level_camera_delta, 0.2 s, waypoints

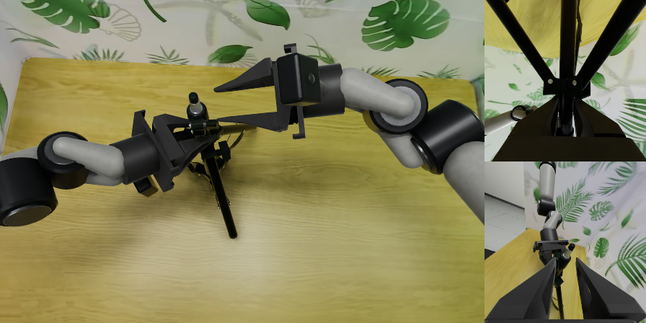R -23 371 188, -98 20 -3, -10 -33 94, 33. L -61 477 193, 77 41 49, -54 1 84, 22. Camera 696, -1 95 30, 100 1 0

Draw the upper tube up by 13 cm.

R494496502486503490501 L500500500500500500478
